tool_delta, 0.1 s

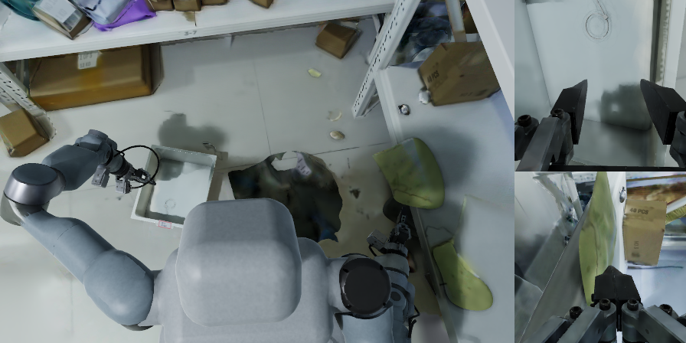R 411 1167 278, 33 25 91, 8 -97 23, 0. L -402 1428 441, 35 93 -6, -90 36 24, 45. Camera 1554, -1 95 32, 100 1 0

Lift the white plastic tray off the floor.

R505484477495495502500 L489532485497500496501
